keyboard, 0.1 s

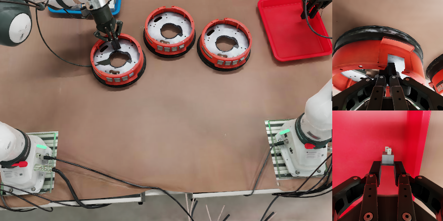R 630 1036 830, 0 99 -11, 99 1 11, 24. L -218 1038 671, 26 87 -43, 83 2 55, 0. Camera 1085, 0 94 34, 100 0 0

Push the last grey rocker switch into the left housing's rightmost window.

R> a7 r11 s4 x24 L> x1
